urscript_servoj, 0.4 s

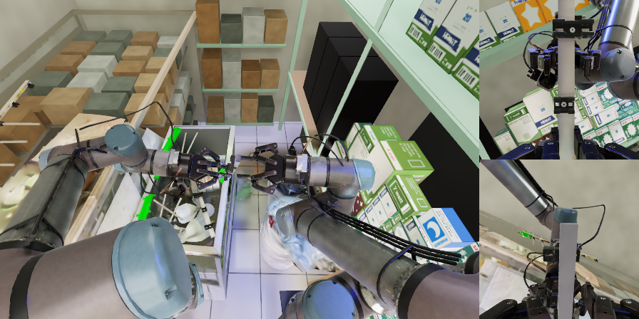R joints -69 -75 -144 27 148 143, 299 -51 399, 19 97 -12, 89 -12 45, 45. L joints -69 -79 -120 -140 25 7, 340 -11 329, -4 -99 -16, -89 11 -44, 18. Camera -110 -31 894, 66 -2 -75, -2 -100 1
servoj([-1.2068, -1.3133, -2.5214, 0.4749, 2.5790, 2.4965]) # right
rq_move(123) # right
servoj([-1.2090, -1.3716, -2.0941, -2.4442, 0.4372, 0.1303]) # left
rq_move(201) # left

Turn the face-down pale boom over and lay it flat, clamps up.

servoj([-1.2258, -1.3130, -2.5205, 0.4673, 2.5979, 2.4879]) # right
rq_move(124) # right
servoj([-1.1936, -1.3702, -2.0801, -2.4682, 0.4516, 0.1427]) # left
rq_move(255) # left
